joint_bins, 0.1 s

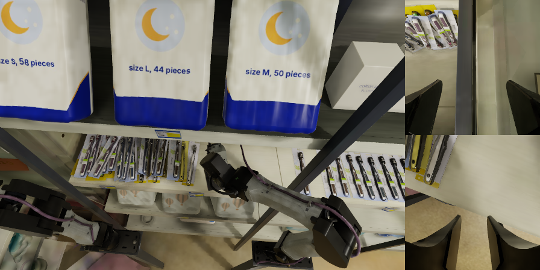R joints 54 84 56 -29 18 30, 227 -51 96, 55 24 -80, 35 -94 -4, 35. L joints 91 93 88 -86 29 -89, 108 590 213, 48 0 -87, 0 100 0, 87. Camera -110 -17 912, 55 3 -84, 7 -100 2

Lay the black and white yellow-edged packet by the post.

130 138 137 126 133 134 104 128 128 128 128 128 128 255
